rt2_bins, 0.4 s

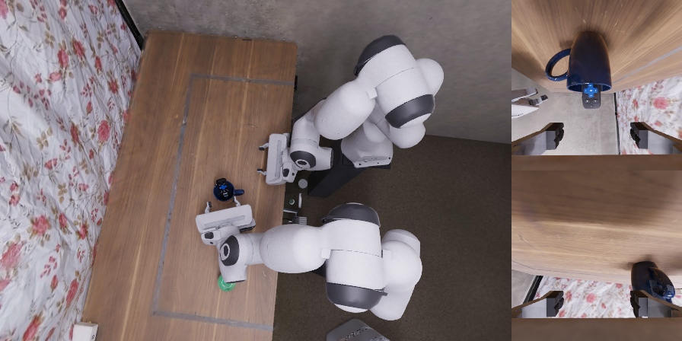R 413 -126 104, 89 -4 -46, -1 100 -10, 78. L 542 68 163, 30 -92 -26, 95 31 2, 77. Camera 402 221 1252, 2 -25 -97, -100 -9 0

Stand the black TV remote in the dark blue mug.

0 128 128 128 128 128 128 0 127 131 130 128 129 128 1
